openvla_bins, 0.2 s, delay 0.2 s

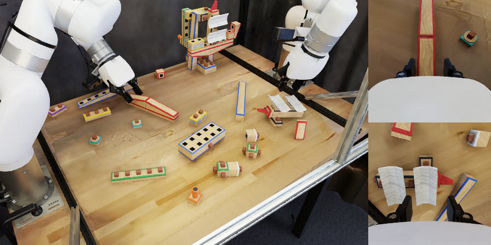R 345 -118 1005, -23 61 76, -96 0 -29, 50. L -189 -100 1148, 59 79 15, -53 52 -67, 49. Camera 700, 0 -77 -64

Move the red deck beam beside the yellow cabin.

128 128 128 128 128 128 143 129 126 129 161 97 164 143
